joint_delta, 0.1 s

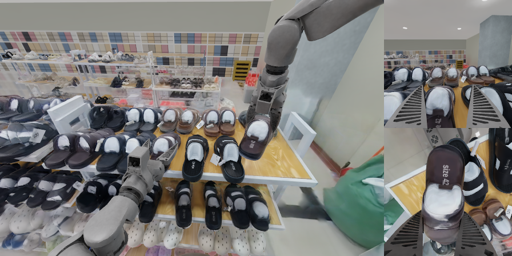R joints 76 -32 -154 -103 16 14 56, 429 -251 184, 26 -15 -95, 52 86 1, 87. L joints 107 31 11 -142 -19 12 20, 377 141 128, 98 -18 -8, -18 -98 -1, 105. Base. Camera -100 26 515, 84 0 -55, 0 -100 0

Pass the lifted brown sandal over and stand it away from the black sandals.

R500500500500500500500460 L506500488495493509502501 B500500500
